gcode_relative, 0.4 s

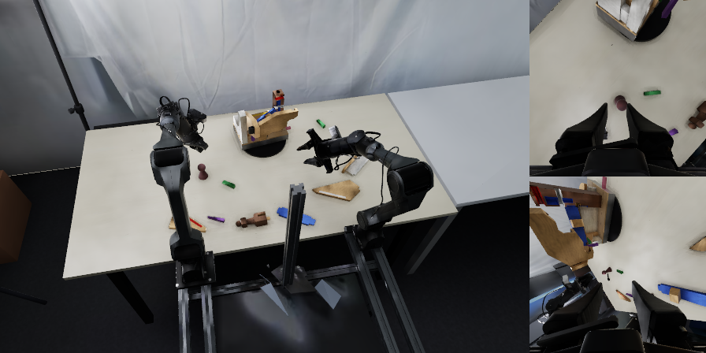R 265 -131 194, 47 61 -63, -53 -37 -76, 46. L 416 237 148, 15 -26 -95, -75 -66 5, 28. Camera -560 166 1146, 62 -12 -78, -18 -98 0

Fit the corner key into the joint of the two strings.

T1 G91 G1 X0.0 Y0.0 Z0.0 A0.0 B0.0 C0.0 S46.5
T2 G91 G1 X-11.2 Y34.6 Z-26.3 A5.5 B4.3 C3.3 S27.0
